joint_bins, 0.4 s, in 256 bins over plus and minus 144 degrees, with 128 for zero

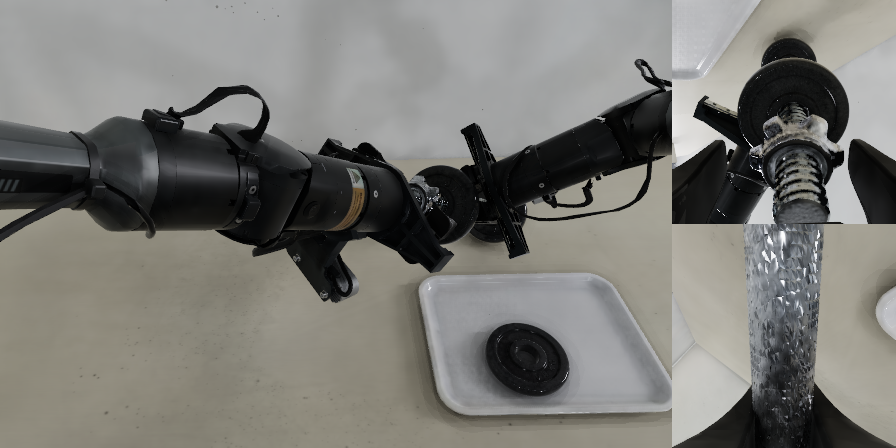R joints -2 123 -83 65 62 20, 447 -145 115, 17 78 -61, -79 -26 -55, 22. L joints -46 109 -72 97 0 98, 375 -94 187, 58 -61 -54, 80 57 21, 75. Camera 7 -10 487, 75 0 -66, -2 -100 -2

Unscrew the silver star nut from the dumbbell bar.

128 128 128 128 128 128 0 129 128 128 127 126 130 192
